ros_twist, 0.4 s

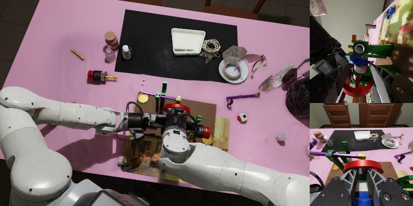R 400 49 169, 70 29 -65, 37 -93 -3, 16. L 357 58 137, 52 -85 -3, -9 -2 -100, 47. Camera 152 -5 960, 28 17 -95, 53 -85 0

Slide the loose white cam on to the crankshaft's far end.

right_twist: {linear: {x: -0.036, y: -0.013, z: 0.031}, angular: {x: 0.00, y: 0.00, z: 0.00}}
right_gripper: {position: 0.015}
left_twist: {linear: {x: 0.000, y: 0.000, z: 0.000}, angular: {x: 0.00, y: 0.00, z: 0.00}}
left_gripper: {position: 0.046}
